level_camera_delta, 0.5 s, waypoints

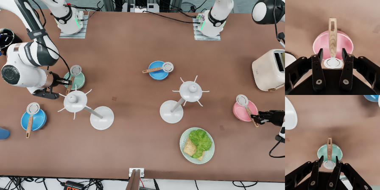R -454 813 361, 6 94 34, -98 -1 19, 50. L 639 820 163, -11 94 33, -94 1 -34, 50. Camera 931, 0 95 32, 100 0 0

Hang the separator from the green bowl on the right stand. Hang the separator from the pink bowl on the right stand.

R509548516499503500499 L494547513499499501501
